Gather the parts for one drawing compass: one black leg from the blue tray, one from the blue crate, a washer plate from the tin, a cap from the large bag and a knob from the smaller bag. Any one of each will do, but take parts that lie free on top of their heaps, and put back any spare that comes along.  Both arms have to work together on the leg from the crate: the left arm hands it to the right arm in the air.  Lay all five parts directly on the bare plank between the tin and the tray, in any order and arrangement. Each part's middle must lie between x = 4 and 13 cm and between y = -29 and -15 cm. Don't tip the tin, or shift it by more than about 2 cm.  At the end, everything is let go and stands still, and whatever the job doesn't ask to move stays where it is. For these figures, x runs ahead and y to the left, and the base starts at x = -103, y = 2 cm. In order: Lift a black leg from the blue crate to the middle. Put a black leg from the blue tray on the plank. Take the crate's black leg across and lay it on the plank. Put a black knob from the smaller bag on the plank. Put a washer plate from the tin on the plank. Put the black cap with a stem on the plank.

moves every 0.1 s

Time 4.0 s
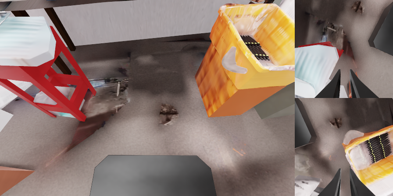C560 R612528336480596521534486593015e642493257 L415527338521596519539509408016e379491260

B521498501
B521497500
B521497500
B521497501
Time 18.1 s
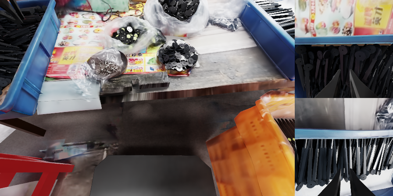C560 R607551341497597525487474596015e639502266 L413553350513598515509514401016e383497277

R495503502 L500499503
R495500502 L501498503
R496498501 L501499502
R497498501 L501499502
R497498501 L501499502
R497498501 L501499502
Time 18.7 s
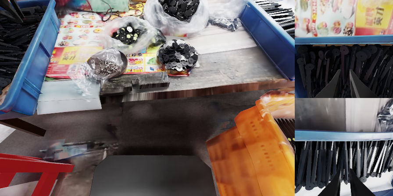C560 R606552341497597525485475596015e638503266 L413553351512598516509515402016e383497277

R497498501
R498498500
hold
hold
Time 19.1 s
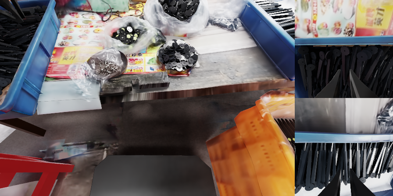C560 R606552341497597525484475595015e638503267 L413553351512598516509515402016e383497277

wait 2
R500502501 L500502501
R500505502 L501505501
R500507501 L501505501
R499509501 L501505501
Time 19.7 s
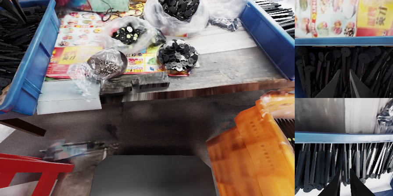C560 R606553341497597526484474595015e638504267 L413555351512598516510515402016e383498278

R499508502 L502505501
R499508501 L502504501
R500509501 L502505500
R500509502e499497501 L502505501
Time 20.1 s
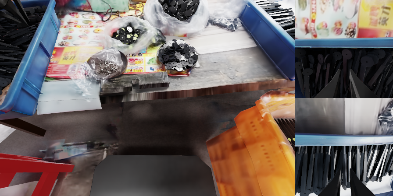C560 R606555342497597526484474595015e638505268 L413557352512598516510515402016e383499278

R500508501e499495501 L502505500
R501506500 L502505500
R500502503 L502506501
R499502502 L502504500
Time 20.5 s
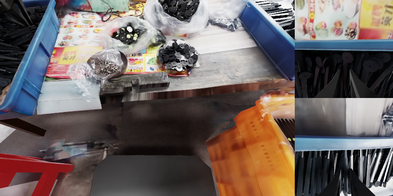C560 R606558343497597525484475595015e638505268 L414559353512598516510515402016e383500279

R499502501 L502502499
R499503500
R500503499
R500503499
R500503499
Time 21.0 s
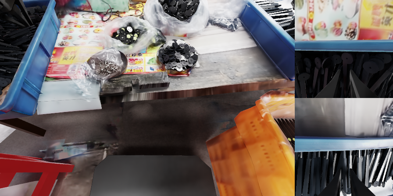C560 R605558343497597526484474595015e638505268 L414560353512598516510515402016e383501279

R500502500
hold
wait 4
R500501500 L502500499
R500501500500500500495 L502500499500500499495
